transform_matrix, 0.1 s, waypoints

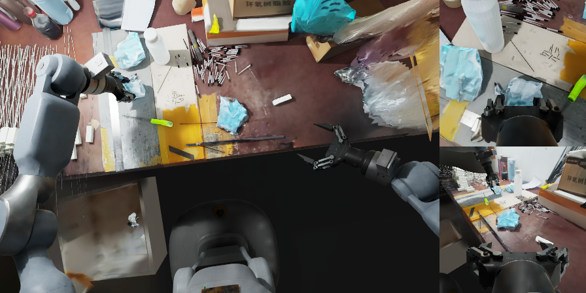R 400 -299 853, 51 66 -56, 79 -61 0, 103. L 654 219 742, 13 -32 -94, -92 -39 1, 55. Camera 334 -26 1646, 9 -2 -100, -13 -99 1
right matrix: 0.338 0.791 0.510 0.400 0.441 -0.612 0.657 -0.299 0.832 0.003 -0.555 0.853; gripper: 0.103
left matrix: 0.369 -0.920 0.129 0.654 -0.862 -0.391 -0.324 0.219 0.348 0.008 -0.937 0.742; gripper: 0.055

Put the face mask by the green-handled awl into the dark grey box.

right matrix: 0.338 0.793 0.508 0.399 0.441 -0.610 0.658 -0.298 0.831 0.002 -0.556 0.853
left matrix: 0.367 -0.921 0.128 0.655 -0.865 -0.389 -0.318 0.218 0.343 0.006 -0.939 0.746; gripper: 0.036
